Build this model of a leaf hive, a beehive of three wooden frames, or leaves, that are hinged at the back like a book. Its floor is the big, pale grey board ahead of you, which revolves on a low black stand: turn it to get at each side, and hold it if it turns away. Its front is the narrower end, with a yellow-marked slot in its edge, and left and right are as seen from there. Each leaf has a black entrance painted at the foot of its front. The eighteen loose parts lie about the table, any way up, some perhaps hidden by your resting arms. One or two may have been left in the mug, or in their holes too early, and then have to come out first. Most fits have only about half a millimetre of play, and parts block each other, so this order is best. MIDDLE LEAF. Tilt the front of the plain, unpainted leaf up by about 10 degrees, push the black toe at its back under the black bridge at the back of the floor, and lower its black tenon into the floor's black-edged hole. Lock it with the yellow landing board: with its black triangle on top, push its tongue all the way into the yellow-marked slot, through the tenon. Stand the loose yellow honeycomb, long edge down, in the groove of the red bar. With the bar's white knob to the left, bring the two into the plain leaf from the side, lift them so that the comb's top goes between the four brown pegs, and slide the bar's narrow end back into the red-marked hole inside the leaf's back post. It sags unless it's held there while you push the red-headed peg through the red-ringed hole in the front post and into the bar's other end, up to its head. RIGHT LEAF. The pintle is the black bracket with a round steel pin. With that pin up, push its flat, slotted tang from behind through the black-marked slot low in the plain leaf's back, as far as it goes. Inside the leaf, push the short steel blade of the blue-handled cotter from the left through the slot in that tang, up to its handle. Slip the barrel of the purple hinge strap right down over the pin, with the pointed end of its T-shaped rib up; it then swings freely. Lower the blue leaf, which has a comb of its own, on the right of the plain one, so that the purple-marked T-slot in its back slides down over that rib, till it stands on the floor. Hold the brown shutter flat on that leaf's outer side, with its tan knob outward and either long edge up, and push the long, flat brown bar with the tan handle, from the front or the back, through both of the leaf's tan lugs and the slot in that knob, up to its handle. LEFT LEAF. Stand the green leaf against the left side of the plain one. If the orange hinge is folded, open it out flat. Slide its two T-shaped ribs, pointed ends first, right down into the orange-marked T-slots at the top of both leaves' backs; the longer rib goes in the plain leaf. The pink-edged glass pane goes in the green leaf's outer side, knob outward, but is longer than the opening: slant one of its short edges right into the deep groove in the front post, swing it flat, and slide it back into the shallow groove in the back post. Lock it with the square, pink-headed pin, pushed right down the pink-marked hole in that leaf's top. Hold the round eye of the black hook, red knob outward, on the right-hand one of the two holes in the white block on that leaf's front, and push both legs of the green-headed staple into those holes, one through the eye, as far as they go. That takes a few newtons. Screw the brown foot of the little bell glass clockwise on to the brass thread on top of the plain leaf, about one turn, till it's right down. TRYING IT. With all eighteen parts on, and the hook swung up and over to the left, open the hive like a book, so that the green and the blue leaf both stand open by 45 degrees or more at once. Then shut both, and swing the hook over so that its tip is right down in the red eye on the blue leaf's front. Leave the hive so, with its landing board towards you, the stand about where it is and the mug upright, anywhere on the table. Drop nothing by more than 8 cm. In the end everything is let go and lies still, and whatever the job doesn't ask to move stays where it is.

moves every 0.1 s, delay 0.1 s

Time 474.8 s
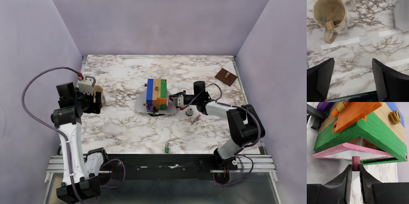C560 R524713379408534522491429570014 L431681350512567574598501482067

R501500506501504497490
R501500506501504497490
R501500506501503498490
R502500505501503498490
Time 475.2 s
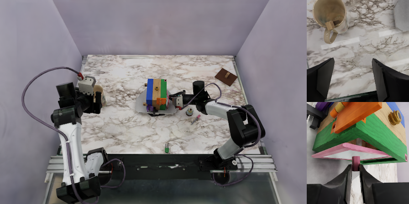C560 R524713379410535524490429570014 L431681350512567574598501482067

R502500503
hold
hold
hold
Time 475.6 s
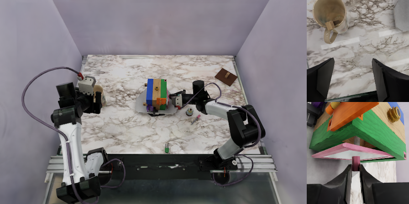C560 R524713380410536526491429569014 L431681350512567574598501482067

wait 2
R499500500
R498500500499500500490
R497500501499501500490
R497500503
R497500504499502501490
R498500504
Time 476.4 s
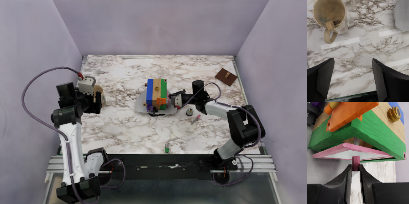C560 R524713381411537527491428569014 L431681350512567574598501482067

R497500505499502501490
R497500507499503501490
R497500508499503501490
R497500509499503502490
